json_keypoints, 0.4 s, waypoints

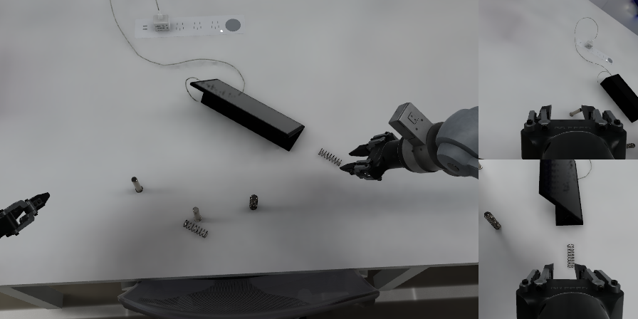R 479 -213 73, 30 41 -86, 80 -60 -1, 35. L 377 345 213, 66 -25 -71, 17 -87 47, 52. Camera 93 25 1002, 40 -2 -92, -6 -100 0
{"right": {"points": [442.7, -262.2, 176.8, 456.8, -196.8, 73.4, 500.5, -229.8, 73.0]}, "left": {"points": [298.2, 375.4, 298.1, 383.5, 313.5, 230.4, 371.4, 376.2, 196.5]}}

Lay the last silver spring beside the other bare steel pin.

{"right": {"points": [451.2, -279.9, 175.0, 465.7, -215.0, 71.3, 509.6, -248.7, 71.1]}, "left": {"points": [297.8, 375.4, 298.2, 383.1, 312.8, 230.8, 370.9, 376.5, 196.2]}}
